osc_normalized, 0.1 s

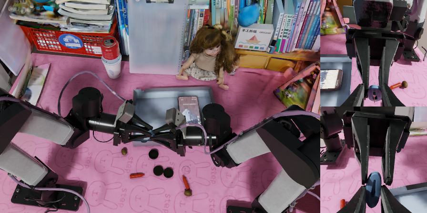R 176 15 137, -1 98 -18, 100 0 -3, 16. L 180 37 152, -1 -99 -14, -99 0 13, 19. Camera -213 -49 834, 58 7 -81, 12 -99 0

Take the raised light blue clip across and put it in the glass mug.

[-0.001, -0.002, -0.007, -0.004, 0.003, 0.004, 0.99, 0.012, -0.001, 0.007, -0.003, -0.014, 0.014, 0.85]
